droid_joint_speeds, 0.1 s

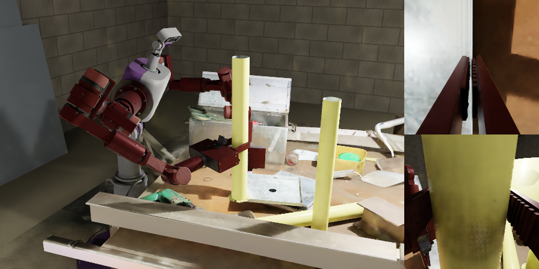R joints 80 25 -88 -111 75 -49 20, 520 -387 326, 71 70 13, 70 -71 -1, 58. L joints -30 111 17 -57 -110 66 17, 534 -167 62, 0 -19 -98, -100 3 0, 2. Base. Head -12 49. Camera 587 -1886 904, -12 93 -34, 99 13 0

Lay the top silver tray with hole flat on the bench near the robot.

[0.00, 0.00, 0.00, 0.00, 0.00, 0.00, 0.00, 0.81, -0.11, -0.02, -0.06, -0.11, -0.01, 0.03, -0.07, 1.00, 0.000, 0.000, 0.00, 0.00, 0.00]
